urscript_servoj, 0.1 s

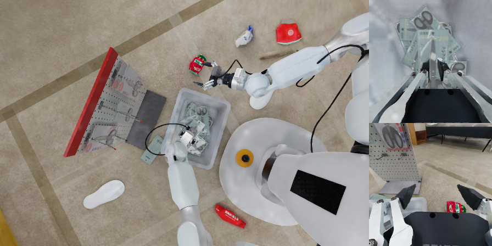R joints -47 22 -26 112 66 9 39, 509 -305 308, 91 1 -42, 0 -100 -1, 95. L joints 0 -70 74 -62 -26 12 44, 412 -29 81, -15 -40 -90, -97 25 5, 18. Camera 465 -18 1184, 1 -4 -100, -93 -37 0
servoj([-0.8281, 0.3823, -0.4464, 1.9484, 1.1574, 0.1632, 0.6729]) # right
rq_move(2) # right
servoj([-0.0034, -1.2219, 1.2922, -1.0868, -0.4549, 0.2140, 0.7594]) # left
rq_move(206) # left

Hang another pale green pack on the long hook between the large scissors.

rq_move(0) # right
servoj([-0.0063, -1.2101, 1.2699, -1.1093, -0.4433, 0.2234, 0.7716]) # left
rq_move(241) # left
